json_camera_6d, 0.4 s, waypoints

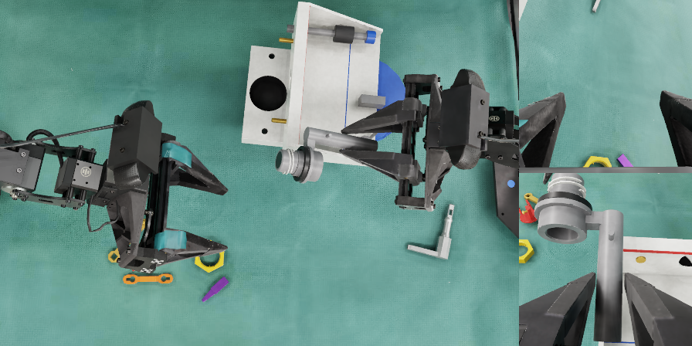R 109 -37 628, -92 -4 39, 11 -98 15, 17. L -49 52 613, 85 25 46, 2 86 -50, 69. Camera 801, 4 -20 -98
{"right": {"position": [0.109, -0.037, 0.628], "rotation": [-0.377, -0.181, -0.908, 0.108, -0.983, 0.152], "gripper": 0.017}, "left": {"position": [-0.049, 0.052, 0.613], "rotation": [0.524, -0.436, -0.731, 0.019, 0.865, -0.502], "gripper": 0.069}}

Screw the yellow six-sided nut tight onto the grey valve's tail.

{"right": {"position": [0.152, -0.138, 0.653], "rotation": [-0.573, -0.217, -0.791, 0.135, -0.976, 0.169], "gripper": 0.000}, "left": {"position": [-0.060, 0.066, 0.642], "rotation": [0.679, -0.636, -0.367, 0.334, 0.713, -0.617], "gripper": 0.070}}
